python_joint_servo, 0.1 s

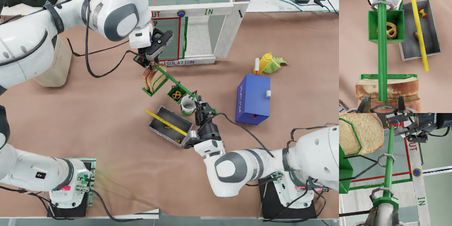R joints -53 1 143 -149 -100 97 68, 258 -73 309, 98 20 -5, 8 -17 98, 18. L joints -13 5 -29 -106 -8 111 92, 410 109 330, -11 -13 -99, -75 66 0, 32. Camera -50 34 1037, 33 1 -94, -1 -100 -1
right.servo_j([-0.927, 0.025, 2.492, -2.597, -1.742, 1.687, 1.195])
right.gripper.move(0.018)
left.servo_j([-0.219, 0.089, -0.514, -1.845, -0.141, 1.937, 1.614])
left.gripper.move(0.032)

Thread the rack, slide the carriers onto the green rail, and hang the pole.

right.gripper.move(0.000)
left.servo_j([-0.239, 0.094, -0.518, -1.848, -0.138, 1.951, 1.586])
left.gripper.move(0.000)
